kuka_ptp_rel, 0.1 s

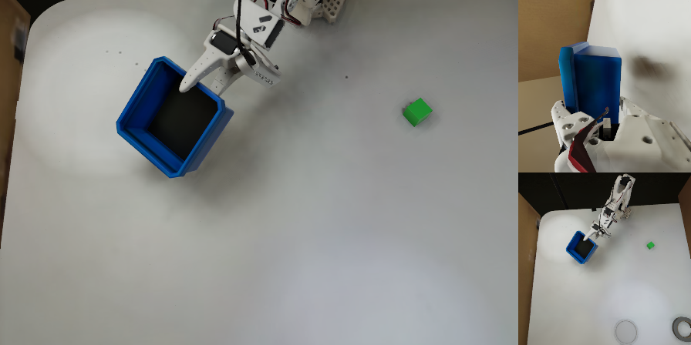R joints 41 -29 66 -12 -1, 189 -170 99, 68 -60 -42, -26 34 -90, 59. Camera 474 -108 610, -33 0 -94, 8 100 -3

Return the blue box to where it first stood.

PTP_REL {A1 4.39, A2 10.53, A3 0.65, A4 -13.48, A5 0.86}
GRIP(17.7)
